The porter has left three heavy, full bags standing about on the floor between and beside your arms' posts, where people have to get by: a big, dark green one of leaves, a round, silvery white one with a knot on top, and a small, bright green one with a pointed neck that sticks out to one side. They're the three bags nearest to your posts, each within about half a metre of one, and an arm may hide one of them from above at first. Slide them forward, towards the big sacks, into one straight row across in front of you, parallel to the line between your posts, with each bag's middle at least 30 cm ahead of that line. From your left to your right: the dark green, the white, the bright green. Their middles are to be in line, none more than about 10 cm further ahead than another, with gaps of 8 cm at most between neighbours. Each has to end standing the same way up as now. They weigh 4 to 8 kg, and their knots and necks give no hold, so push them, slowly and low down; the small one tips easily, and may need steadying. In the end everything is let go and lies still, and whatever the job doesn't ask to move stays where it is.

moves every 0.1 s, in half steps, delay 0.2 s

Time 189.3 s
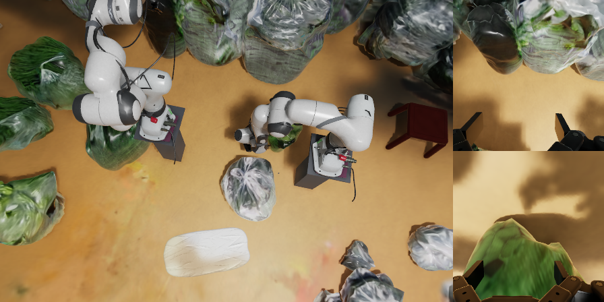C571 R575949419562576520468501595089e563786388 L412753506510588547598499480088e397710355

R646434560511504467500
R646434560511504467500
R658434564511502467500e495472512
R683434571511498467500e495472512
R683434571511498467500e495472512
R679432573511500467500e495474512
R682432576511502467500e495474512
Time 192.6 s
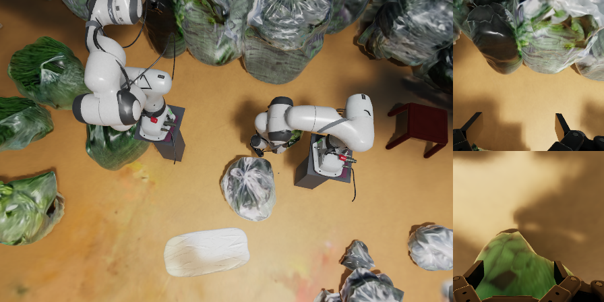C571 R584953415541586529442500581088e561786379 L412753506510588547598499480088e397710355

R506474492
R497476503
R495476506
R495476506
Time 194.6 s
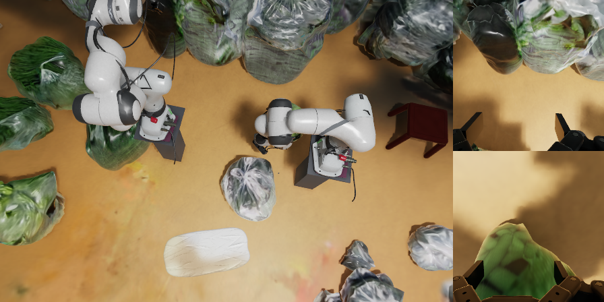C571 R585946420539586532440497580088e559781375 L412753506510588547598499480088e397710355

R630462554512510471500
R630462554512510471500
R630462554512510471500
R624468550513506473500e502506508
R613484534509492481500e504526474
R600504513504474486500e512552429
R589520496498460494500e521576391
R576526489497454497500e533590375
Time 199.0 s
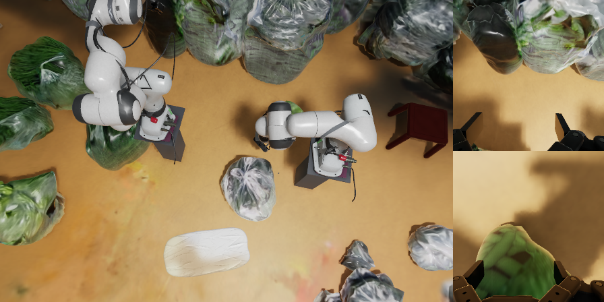C571 R583944423531589534437493577088e559782372 L412753506510588547598499480088e397710355

R528504508502504493500
R525506507502504493500
R525506507502504493500
R534504515503508491500e503502524
R557500535506518486500e506496559
R587494559509534476500e512486601
R619486581513548467500e521478642
R645478596512554463500e530476665
R658474594509550462500e534482651
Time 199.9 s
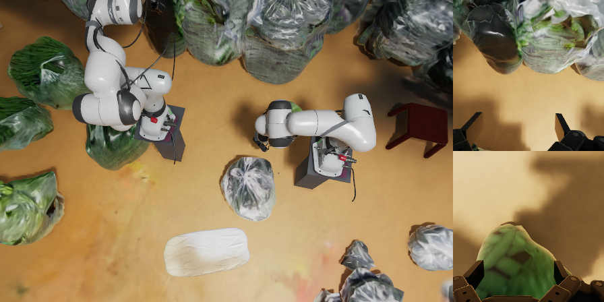C571 R583944424535588534442492581088e560780377 L412753506510588547598499480088e397710355

R665476568505538463500e531490614
R668480536501528464500
R672484514501520462500e516506545
R677484512502520460500
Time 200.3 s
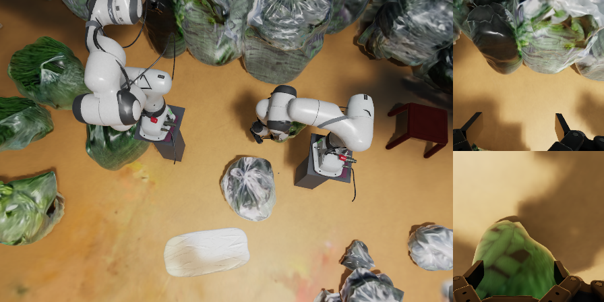C571 R580943435538587530453490588088e562777390 L412753506510588547598499480088e397710355

R675486511501520462500
R674486509501518462500
R672488508501518464500
R672488508500518465500
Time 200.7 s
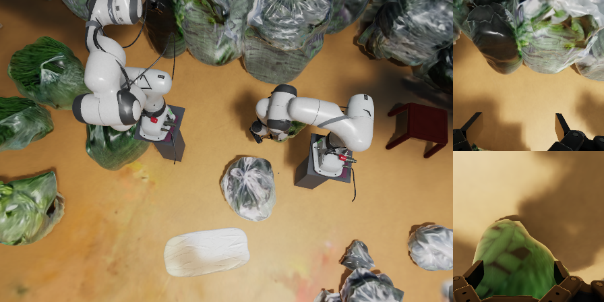C571 R581942435540586531453490588089e562777391 L412753506510588547598499480088e397710355

R672488508500518465500
R659496508500518465500e517514541
R626516503499520463500e523526547
R585536497497524463500e530540558
R543552489495528464500e539554565
R511560482491528471500e541564567
R499562482488524481500e542566560
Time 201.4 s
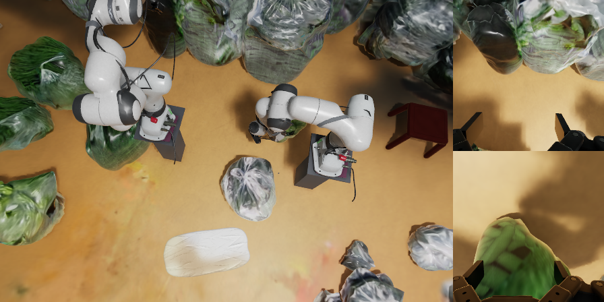C571 R581943435549582531456492590089e563778393 L412753506510588547598499480088e397710355

R499560484486518490500e536560548
R500554485486512496500
R498544486489506499500
R495536485489504499500
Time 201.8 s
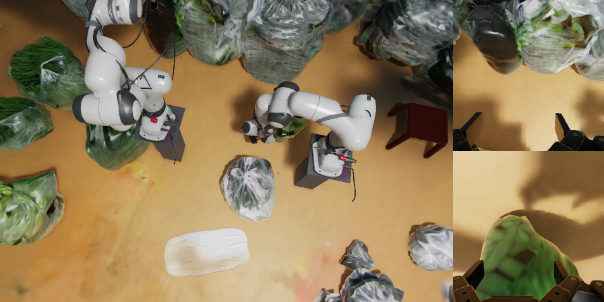C571 R581946435557578526464496593088e565781398 L412753506510588547598499480088e397710355

R495530483489504499500
R495528483489504499500
R493526485490502501500
R491520492492502500500
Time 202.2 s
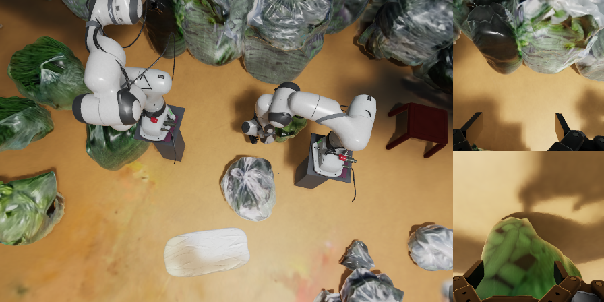C571 R582948433558578524465497594088e567783399 L412753506510588547598499480088e397710355

R487510500
R484502503
R483498505
R486496502
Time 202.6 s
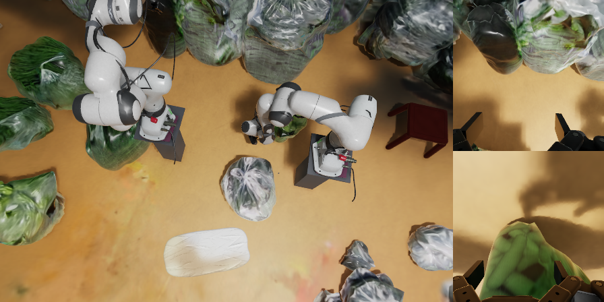C571 R583951432559578520467501594088e568786401 L412753506510588547598499480088e397710355

R492496500
R498496499
R500494500
R502494499
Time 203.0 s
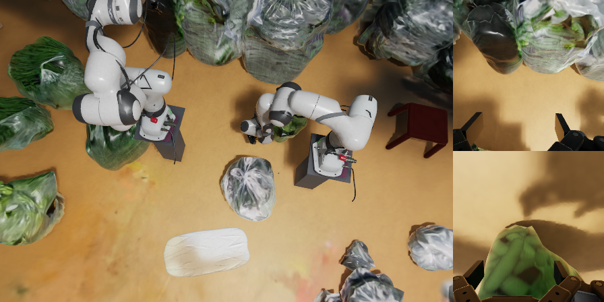C571 R581951432558579520467501594088e568786401 L412753506510588547598499480088e397710355

R502494499
R502494499
R502494499
R502494501
R502494501
R502494501
R503494503
R501494504
R501496504
hold
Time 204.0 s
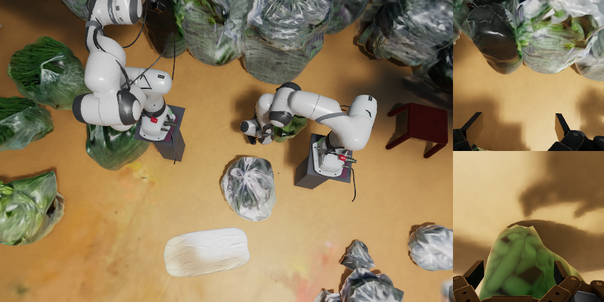C571 R581951432559579520466501594088e568786400 L412753506510588547598499480088e397710355

hold
hold
hold
hold
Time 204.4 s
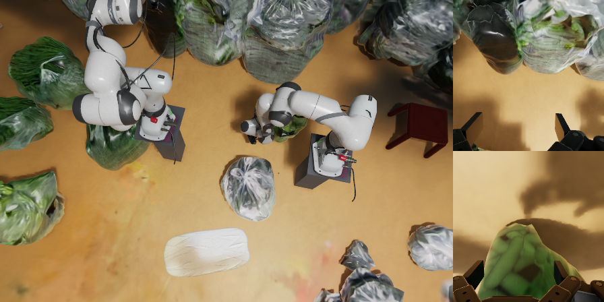C571 R581951432559578520466501594088e568785400 L412753506510588547598499480088e397710355

R537488520504502493500e501496502
R607458555509506476500e502486514
R641442570511508469500e504480520
R632444562512508471500e503482518
R632444562512508471500
R631446552510508472500
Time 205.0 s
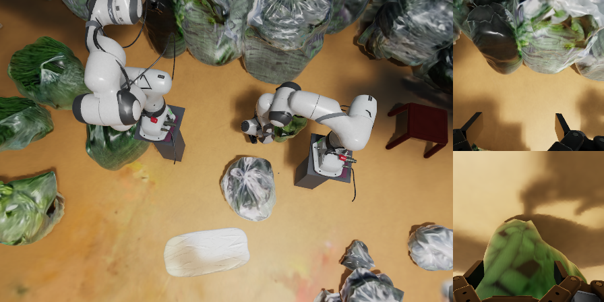C571 R583950435559577522465500594088e568785400 L412753506510588547598499480088e397710355

R627450540508508472500
R626452530508510472500
R625454526506510473500
R625454526506510473500
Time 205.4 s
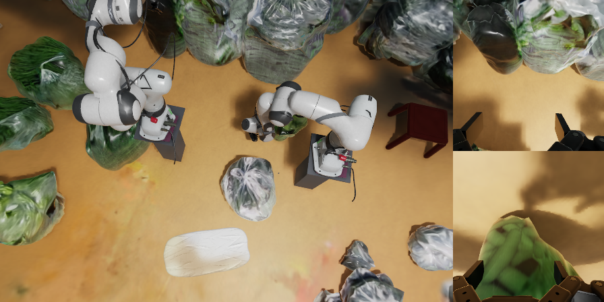C571 R583949438560577523465499594088e568785401 L412753506510588547598499480088e397710355

R625454526506510473500
R625454526506510473500
R643454538506514471500e511486528
R680454560506522471500e524488549
R699454569506526471500e530488562
R698454567506526471500e529490560
R693456556505520469500
R702456551504520465500e525492547
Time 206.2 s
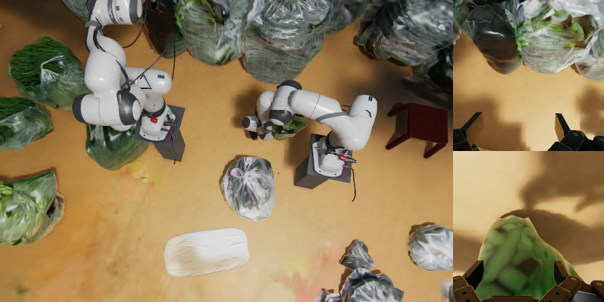C571 R583949441558578522468498595088e569784402 L412753506510588547598499480088e397710355

R701458547505520467500
R692460539503518468500
R681460530503514468500
R668462524501512468500
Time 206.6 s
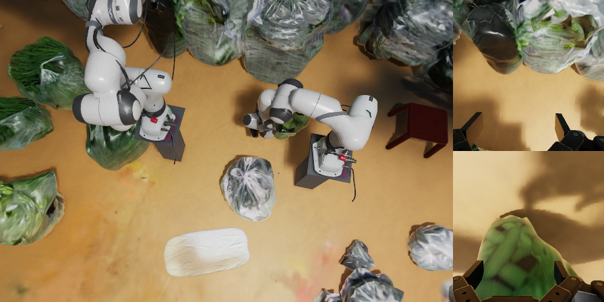C571 R587948444560578520471497596089e569784404 L412753506510588547598499480088e397710355

R660462518501510468500
R658464516501510470500
R658464516501510470500
R669464526501516470500e519496534
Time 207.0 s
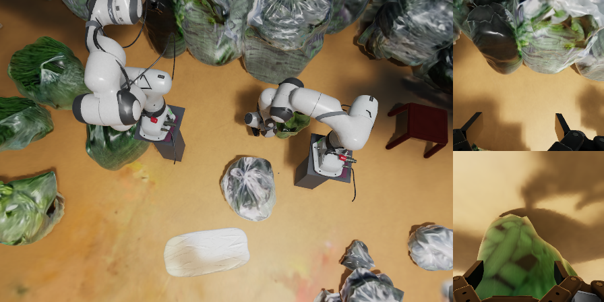C571 R588948445560577520472497596089e570784406 L412753506510588547598499480088e397710355

R693464541501524468500e532498551
R706464550499528469500e539500559
R705464546499526469500e537500558
R697466536499520469500
R687468524498516467500e526502538
R691464521498516465500
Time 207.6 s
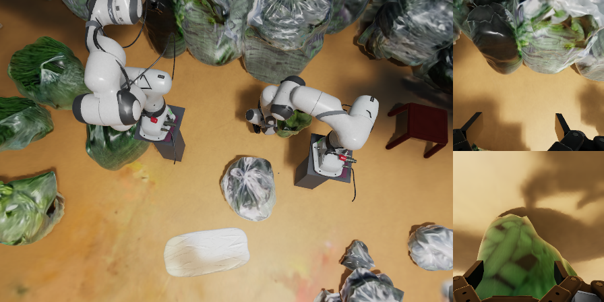C571 R590947449560578517477496597088e572784408 L412753506510588547598499480088e397710355

R689464517498514465500
R684466514498514465500
R682466513498512465500
R679466512498512465500
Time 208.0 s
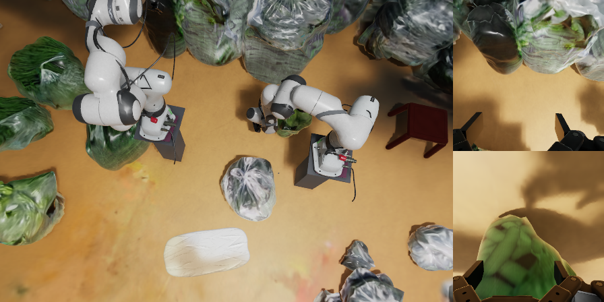C571 R592947450560578516479496598089e572784409 L412753506510588547598499480088e397710355

R679466510498512465500
R679466510498512465500
R687466516498516465500e525504534
R702466526496522466500e536504550
R702468526496522466500e536504550
R707468528496524466500e542506554
R697468521496520466500e537506545
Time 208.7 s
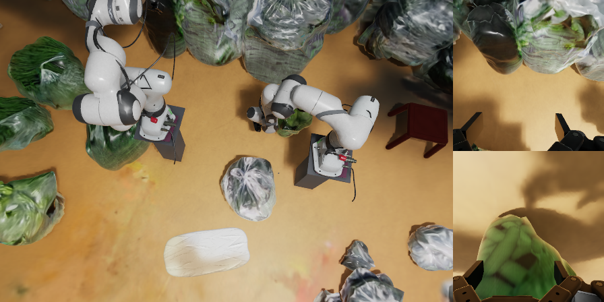C571 R593947451560578515481496598089e573784410 L412753506510588547598499480088e397710355

R695468513495518464500e531506539
R695468513495518464500
R691470510495516464500
R686470506495514464500
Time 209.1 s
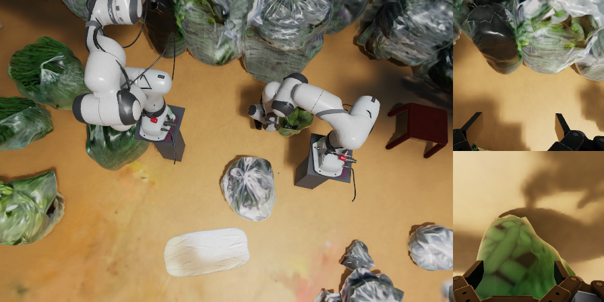C571 R595947453560579513484496599089e574783412 L412753506510588547598499480088e397710355

R680470501495512464500
R683470502495512462500e523508526
R680470501495512464500
R680472501495512464500
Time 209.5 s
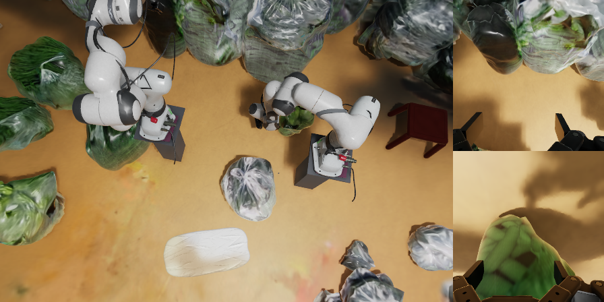C571 R596947454560579513485496599088e575783414 L412753506510588547598499480088e397710355

R681472505495518464500e529510533
R685472510493526464500e541510546
R686472514493532464500e545512551
R685472508493530464500e544512547
R677474498491524465500
R672476487491518465500
R666478481491514465500
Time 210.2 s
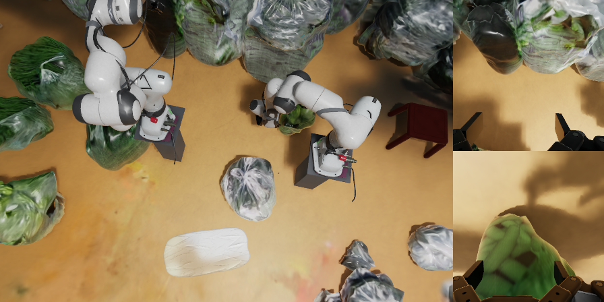C571 R598946458561579508492495600089e577783416 L412753506510588547598499480088e397710355

R661478480491512465500
R661478480491512465500
R661478480491512465500
R661478480491512465500
R661478480491512465500
R592484486494510475500e512510511
R460490493497502490500e495508491
R391490492500500500500e485506479
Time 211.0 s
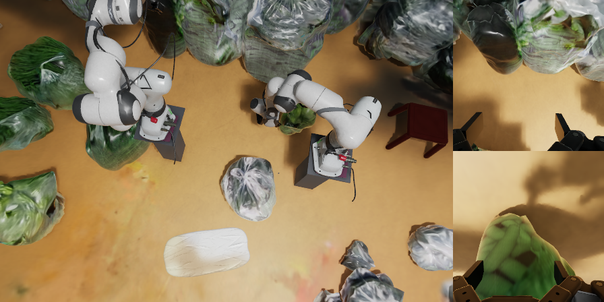C571 R599946458562578508493496600089e577783416 L412753506510588547598499480088e397710355

R399490491e485504479
R422496492
R467504495
R496510499
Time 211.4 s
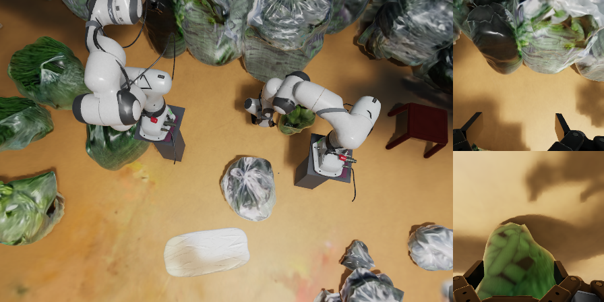C571 R586943457561578509492495600088e575783414 L412753506510588547598499480088e397710355

R504512501
R505512503
R502514501
R498514501
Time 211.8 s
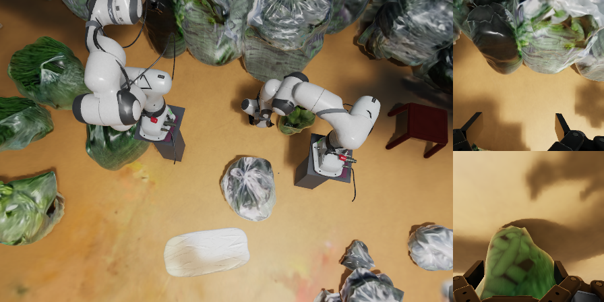C571 R585943457562578509492495600088e575783413 L412753506510588547598499480088e397710355

R496512499
R495508497
R496504499
hold
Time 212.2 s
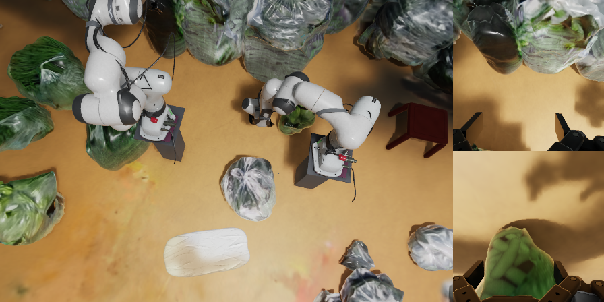C571 R586944457562578508494495600088e576784414 L412753506510588547598499480088e397710355

hold
hold
hold
R486458496497494503500
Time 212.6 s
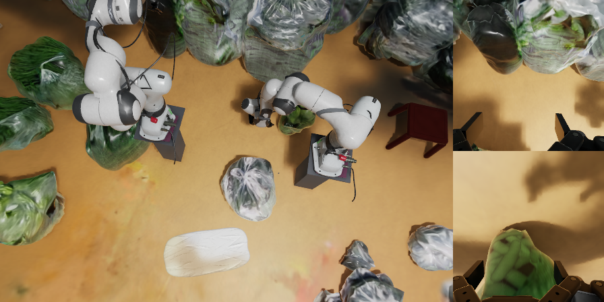C571 R585945457562578508493495600088e576784414 L412753506510588547598499480088e397710355

R472418490495488506500
R461378481494484508500
R454348474492480509500
R462332459493478511500
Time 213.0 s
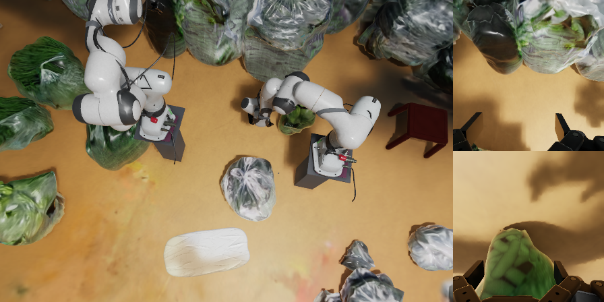C571 R582940458560579508490497599088e574778414 L412753506510588547598499480088e397710355

R481368460494482508500
R493368450494482508500
R501368443494476508500
R500356437496468507500
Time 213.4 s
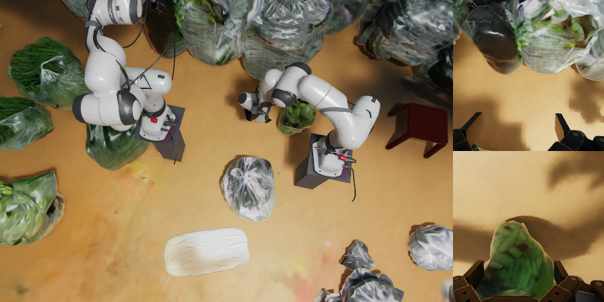C571 R575922456557582511482500598088e571760412 L412753506510588547598499480088e397710355

R499344429497464509500
R497336423499462509500
R506372438498472507500
R507372433498472507500
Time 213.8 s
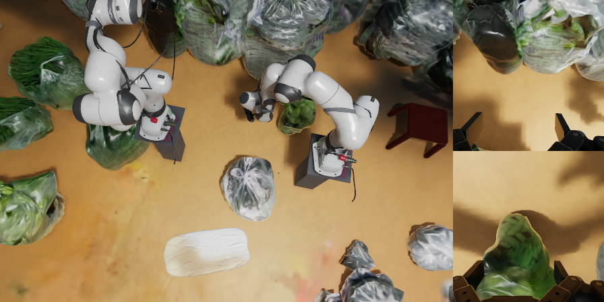C571 R572905449552583517467501594088e571743407 L412753506510588547598499480088e397710355

R506372431497470509500
R504364424497466511500
R501354416497464511500
R505384429497474509500
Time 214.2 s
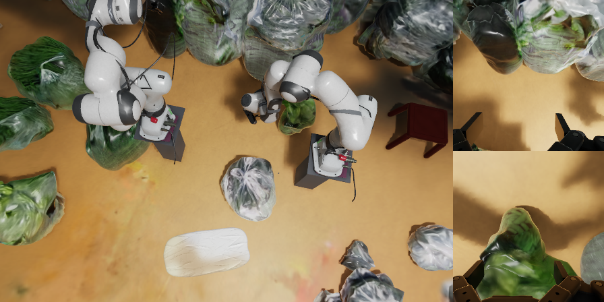C571 R570890442548584524454501589088e573726399 L412753506510588547598499480088e397710355

R511420446496484507500
R517454466498492507500
R521476479497494505500
R519488486
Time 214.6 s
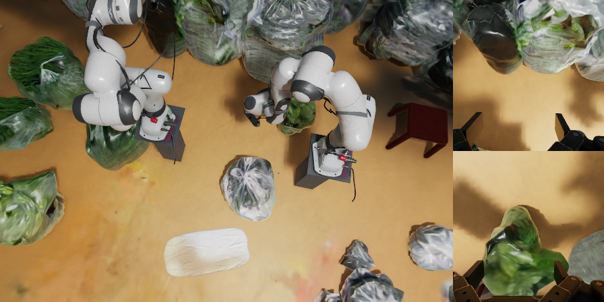C571 R569877435544586528445501584088e578714392 L412753506510588547598499480088e397710355

R512490486
R508490485
R503488489
R500490492
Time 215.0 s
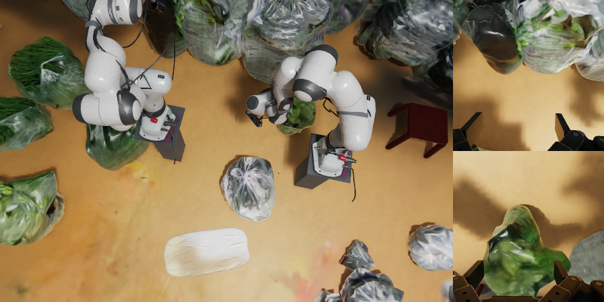C571 R571877434542586527444501583088e579712392 L412753506510588547598499480088e397710355

R499494496
hold
R499504502
R499506504
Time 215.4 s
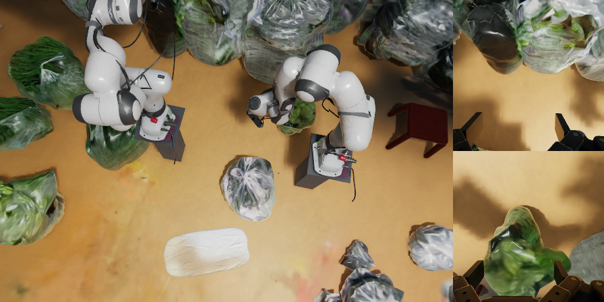C571 R571875433541587528443501582088e580710390 L412753506510588547598499480088e397710355

R499506502
R499506502
R499506502
R499506502
R499506502
R499506502
R499506502
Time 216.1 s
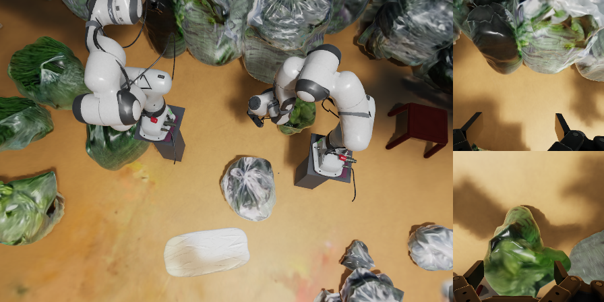C571 R571875433541587528443500582088e580710390 L412753506510588547598499480088e397710355

R499506502
R497504503
R497504503
hold
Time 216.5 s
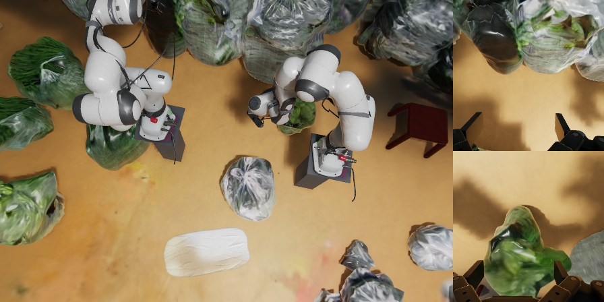C571 R571875433541587528444500583088e580710390 L412753506510588547598499480088e397710355

hold
hold
hold
hold
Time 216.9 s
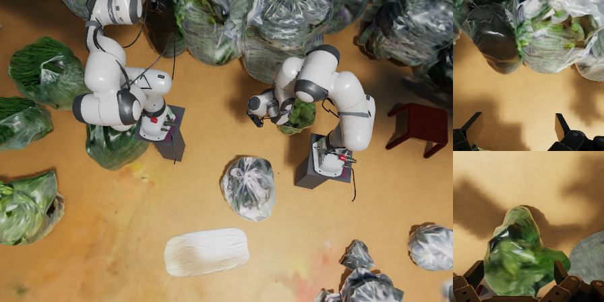C571 R571876434541587528443500582088e579711390 L412753506510588547598499480088e397710355

R490502486499496498500e496502495
R463510453499484496500e485508479
R425520398500466492500e469518455
R386532328500444487500e452530425
R365538259504426484500e439542389
R399528309506442486500e450536405
R404528268509434489500e453542387
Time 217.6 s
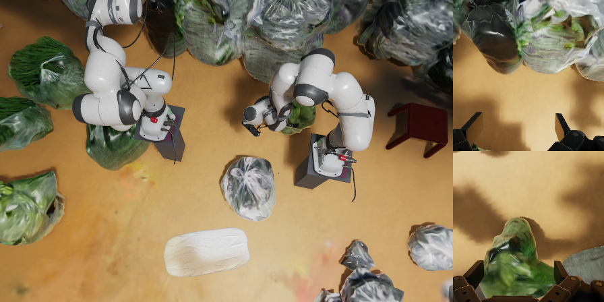C571 R557880413536587534426504567088e576713384 L412753506510588547598499480088e397710355

R415524225510424491500e459548374
R440516290508440493500e471538406
R455512231508432498500e478544381
R481502186507424504500e487546364
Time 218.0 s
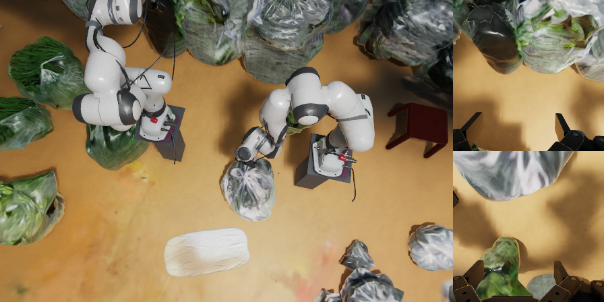C571 R543884373524586545407506537088e570719368 L412753506510588547598499480088e397710355

R492500258507442502500e493538395
R522488217504438507500e502540378
R551478202501436510500e514542374
R541482280502452508500e512532409
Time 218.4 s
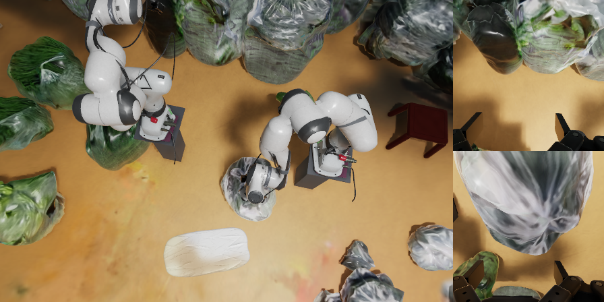C571 R541884330505587550400503505088e568724351 L412753506510588547598499480088e397710355

R566472273501454510500e520532402
R576466290499458511500e524532409
R582464305497462511500e525530419
R569470355499472509500e522524435
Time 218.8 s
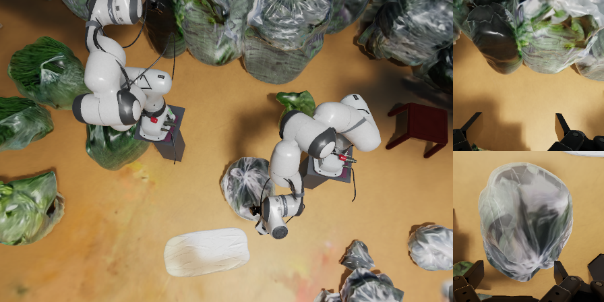C571 R550879291487589545402497478088e571727337 L412753506510588547598499480088e397710355

R541482423504484505500e516516457
R515494474507492502500
R499502502509496501500
R497502511508498500500
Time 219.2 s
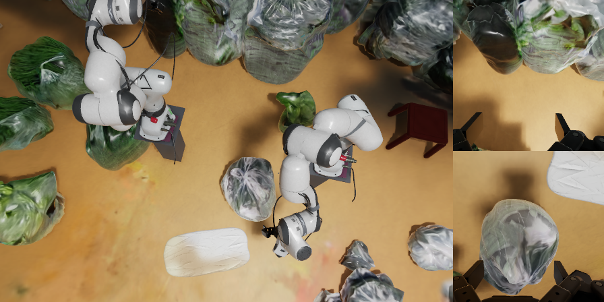C571 R559875271479589540406492468088e573730329 L412753506510588547598499480088e397710355

R501502510506498500500
R505500509506498500500
R504498507506496500500
R505498503
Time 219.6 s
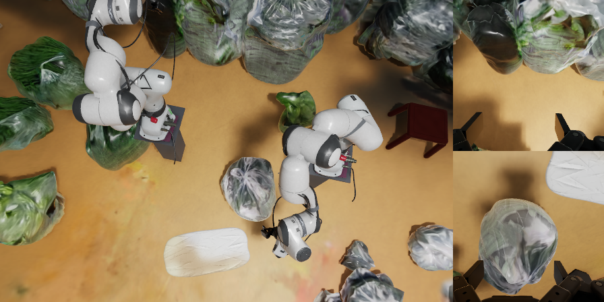C571 R558876272479589541406493468088e573731329 L412753506510588547598499480088e397710355

R504496499
R503496497
R501496496
R499496498
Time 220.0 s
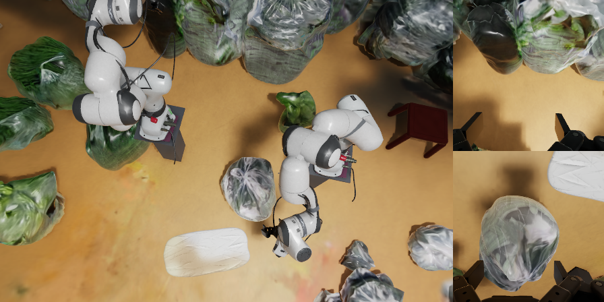C571 R559876273479588542406493467088e573731328 L412753506510588547598499480088e397710355

hold
hold
hold
hold
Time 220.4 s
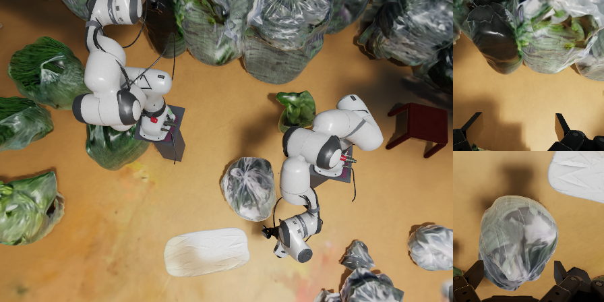C571 R559876273478588542406493466088e574731328 L412753506510588547598499480088e397710355

hold
L502500501e499498502
L511502503499506502500e492494507
L525504507499512502500e482486516
L544506514497520505500e469476528
L561508521496528507500e459464542
L579510526497536511500e451450559
L595514531496542514500e446440575
